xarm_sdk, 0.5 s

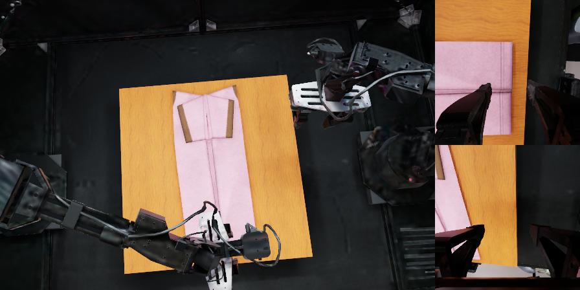R 63 -211 235, -17 17 -97, -4 -99 -16, 54. L -175 -24 158, 3 -40 -91, -100 -9 0, 40. Camera -182 2 1051, 26 -2 -97, -8 -100 0
right.set_servo_cartesian([62.6, -211.3, 235.2, -170.6, 10.1, -0.7])
right.set_gripper_position(824)
left.set_servo_cartesian([-174.8, -24.2, 157.6, 179.8, -23.8, -84.9])
left.set_gripper_position(617)

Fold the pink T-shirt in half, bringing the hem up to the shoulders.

right.set_servo_cartesian([63.1, -212.8, 228.1, -171.5, 10.7, -0.9])
right.set_gripper_position(849)
left.set_servo_cartesian([-177.2, -24.5, 157.5, 180.2, -24.2, -85.3])
left.set_gripper_position(622)
